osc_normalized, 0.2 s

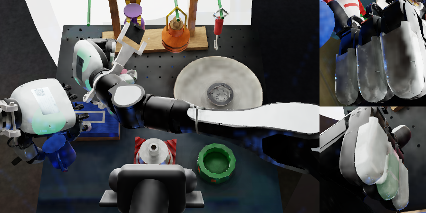R 540 97 69, 46 -33 -82, -61 -79 -2, 43, tips 21 102 77, 25 36 85, 22 75 6, 41 72 -3, 58 70 -12. L 320 198 143, -32 -21 -93, 60 -80 -2, 44, tips 27 -106 79, 29 -39 86, 13 -78 8, 31 -76 -3, 47 -74 -13. Camera 3 0 859, 48 1 -87, 0 -100 -1

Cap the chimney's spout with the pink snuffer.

[0.003, 0.003, -0.036, 0.018, 0.049, -0.030, 0.17, 0.000, 0.000, 0.000, 0.000, 0.000, 0.000, 0.000, 0.000, 0.000, 0.000, 0.000, 0.000, 0.000, 0.000, 0.000, 0.000, 0.000, 0.000, 0.000, 0.000, 0.000, 0.34, 0.000, 0.000, 0.000, 0.000, 0.000, 0.000, 0.000, 0.000, 0.000, 0.000, 0.000, 0.000, 0.000, 0.000, 0.000]
